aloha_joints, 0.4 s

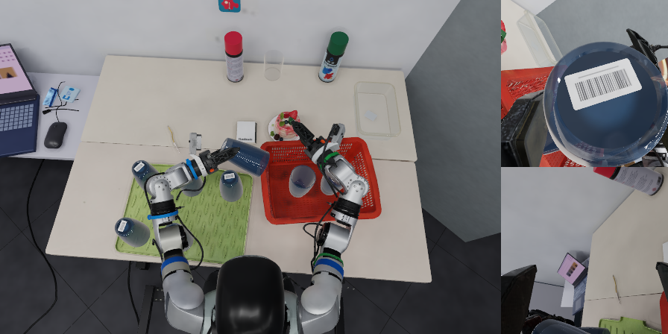R joints -67 -28 -27 39 90 63 -20, 462 -117 250, 79 60 -10, 14 -34 -93, 81. L joints -62 29 14 33 -76 73 -18, 404 58 234, 49 -87 2, -46 -24 86, 64. Camera 20 8 1015, 39 0 -92, 2 -100 0
[-1.082, 0.508, 0.242, 0.579, -1.322, 1.272, -0.308, 0.79, -1.167, -0.492, -0.476, 0.680, 1.578, 1.106, -0.353, 0.99]

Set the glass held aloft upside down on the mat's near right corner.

[-0.938, 0.686, 0.102, 0.233, -1.232, 1.306, -0.570, 0.59, -1.208, -0.619, -0.430, 0.710, 1.550, 1.221, -0.385, 1.00]
